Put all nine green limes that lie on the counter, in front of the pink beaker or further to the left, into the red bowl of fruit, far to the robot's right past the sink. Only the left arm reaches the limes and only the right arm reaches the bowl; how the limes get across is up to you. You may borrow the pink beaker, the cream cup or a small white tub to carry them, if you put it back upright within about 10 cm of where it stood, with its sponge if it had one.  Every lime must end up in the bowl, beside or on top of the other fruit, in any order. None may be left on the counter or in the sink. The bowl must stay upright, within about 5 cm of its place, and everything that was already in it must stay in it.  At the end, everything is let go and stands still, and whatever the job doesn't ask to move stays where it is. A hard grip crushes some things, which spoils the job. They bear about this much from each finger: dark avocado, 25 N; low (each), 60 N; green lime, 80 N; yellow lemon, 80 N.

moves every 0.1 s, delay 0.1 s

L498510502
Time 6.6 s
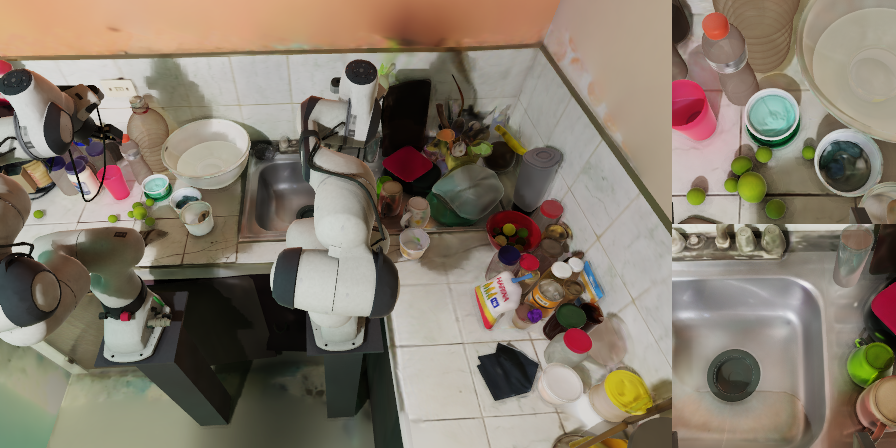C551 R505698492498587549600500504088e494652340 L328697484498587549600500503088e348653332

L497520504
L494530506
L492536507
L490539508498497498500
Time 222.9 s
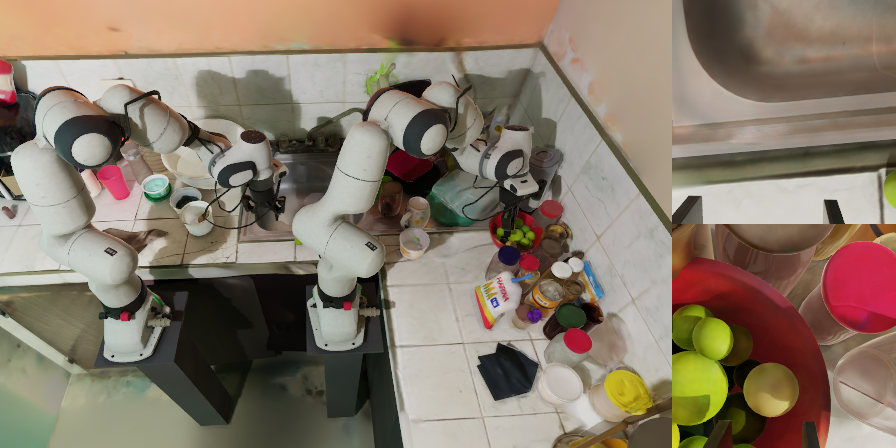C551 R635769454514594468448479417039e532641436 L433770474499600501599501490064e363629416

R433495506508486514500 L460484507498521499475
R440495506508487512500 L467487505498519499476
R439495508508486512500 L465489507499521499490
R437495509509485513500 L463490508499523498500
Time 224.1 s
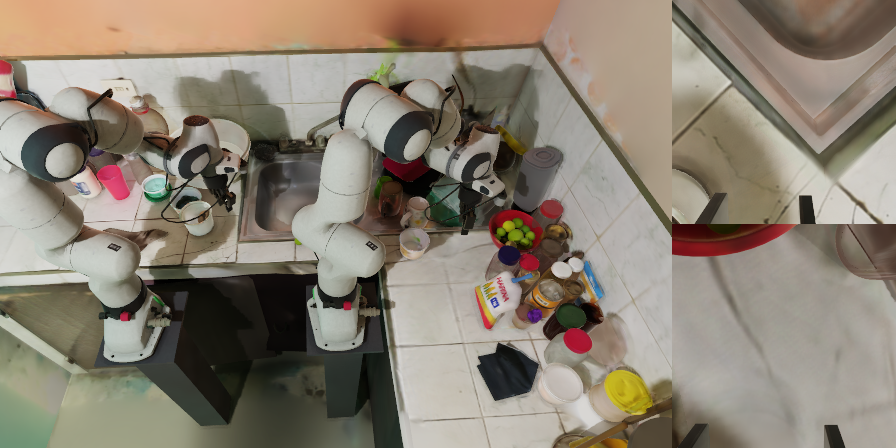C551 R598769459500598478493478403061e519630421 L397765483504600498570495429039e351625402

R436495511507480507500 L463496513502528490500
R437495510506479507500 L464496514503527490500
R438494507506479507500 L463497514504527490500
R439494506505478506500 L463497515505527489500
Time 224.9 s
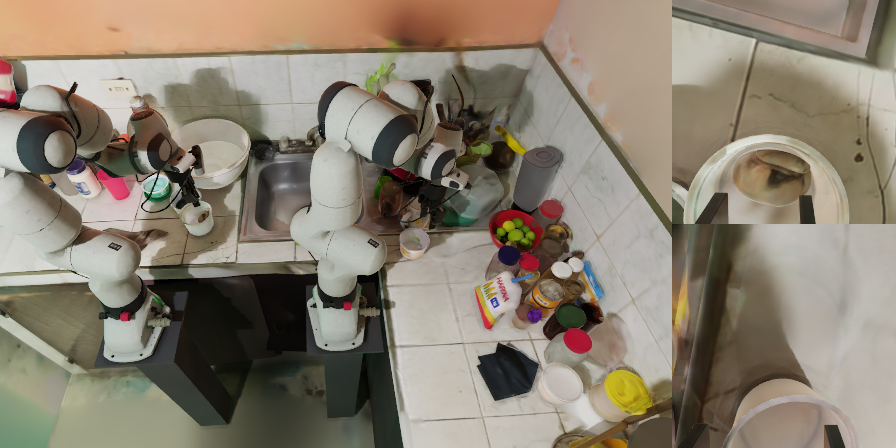C551 R569770466498598481533483407061e509626412 L372765489520598497522492403039e344624401

R452493500504481504500 L472497512504518491500
R451493499504480504500 L470497515504519491500
R456494498503482503500 L474497516504517492500
R451494499503481504500 L468498520504516491500
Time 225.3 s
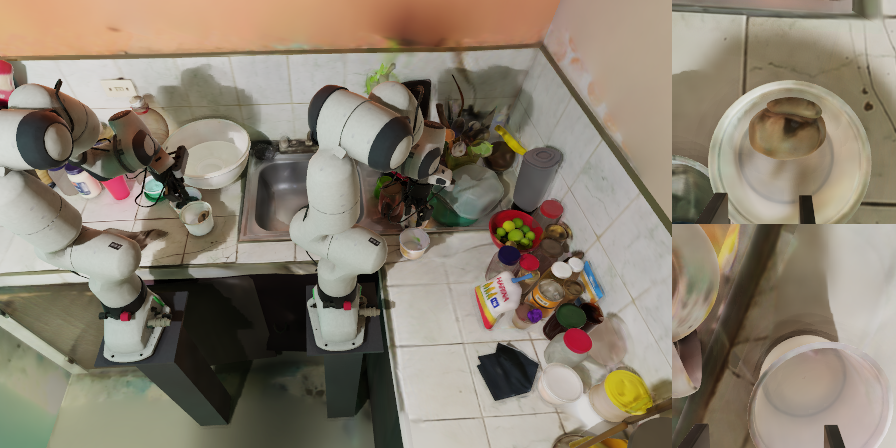C551 R558770468498598482548485414061e505625409 L362765490526597496503495400039e341624401

R448494499504479504500 L465501524504517491500
R450495498504479504500 L466503525504516492500
R446495498504479504500 L463508529503514493500
R444494498504478505500 L462512532503513494500
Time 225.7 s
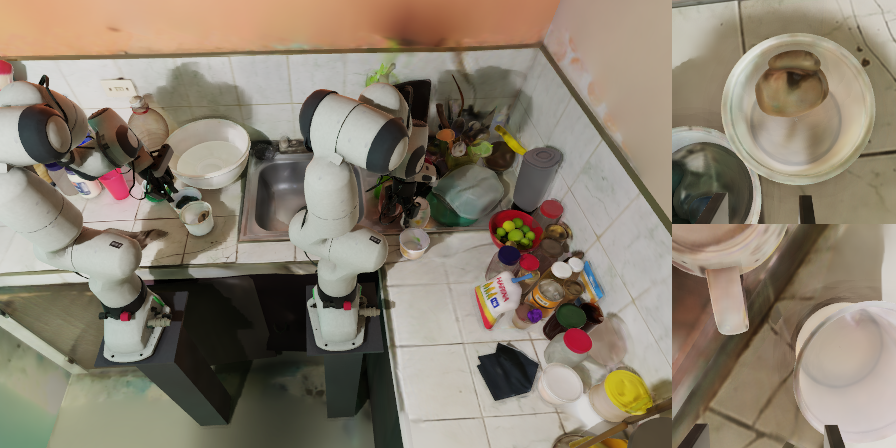C551 R546770470499598482564487424061e502624405 L352764494532595496488500401039e340625405

R447494498504479505500 L465514533503511495500
R445494497504479506500 L466519537502508496500
R442495497504480506500 L468522541501505497500
R444495496503482506500 L471523540500504498500
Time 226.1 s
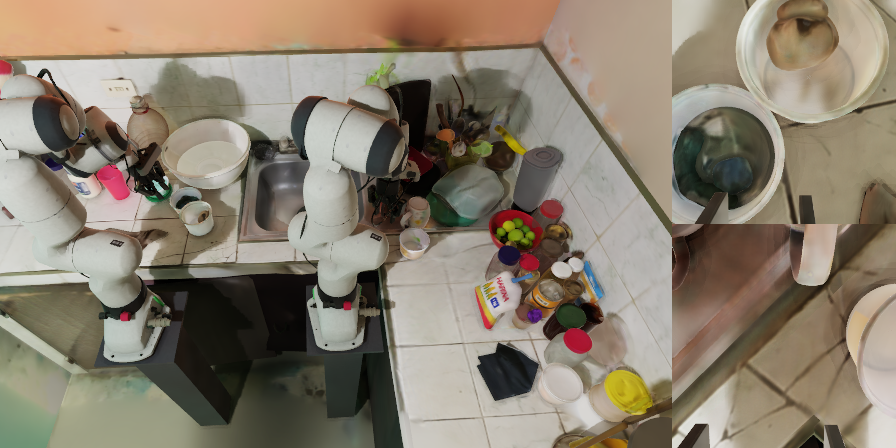C551 R534770471500598482578488439061e499624401 L342767500534594496481503402039e340627414

R442496495503482507500 L474526543499503498500
R441496494503482507500 L476529545500502498500
R444496493503483507500 L478528543
R443497492503483507500 L484523534
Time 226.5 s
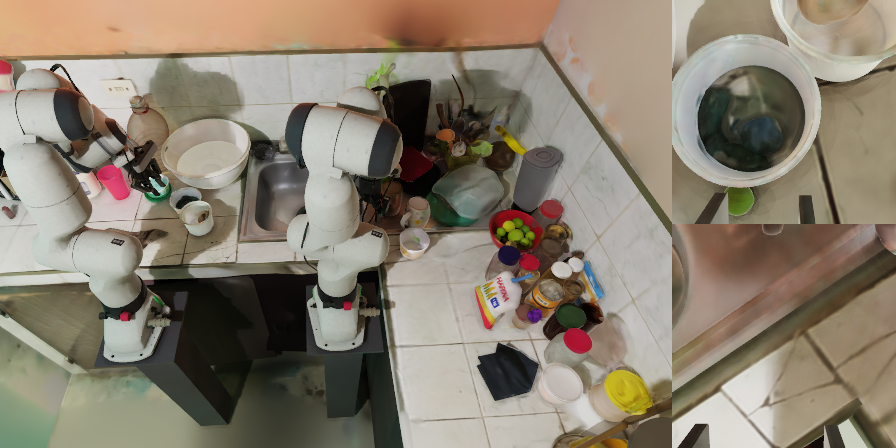C551 R520771473501598482588490453061e498624399 L335773509534594496480503402039e340630426

R443498491503483507500 L489517525500502498500
R447499490503485507500 L495511519501502498500
R446500489503486507500 L497506515501502497500
R446502489503486506500 L499504513502502497500
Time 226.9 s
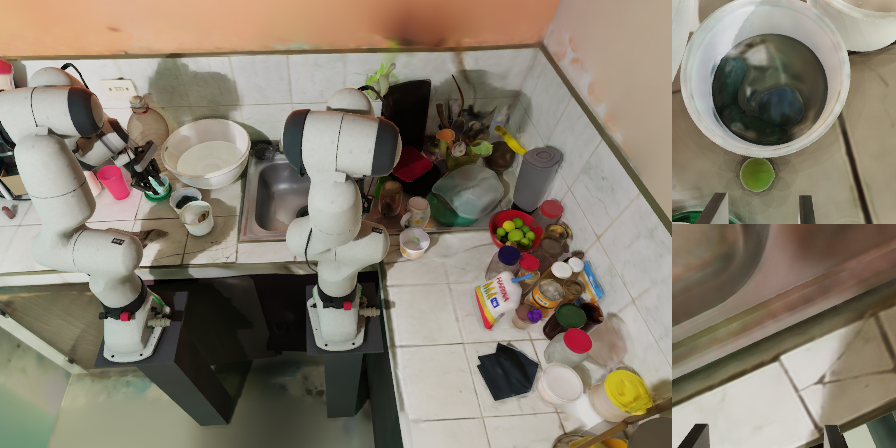C551 R506771473501598482594493466061e497624397 L333776513533594494480501402039e341633433

R449502489503487506500 L499504512502502497500
R448504487503488506500 L499504511502502497500
R448506486502489506500 L499504511501502497500
R453507486502490506500 L498505509
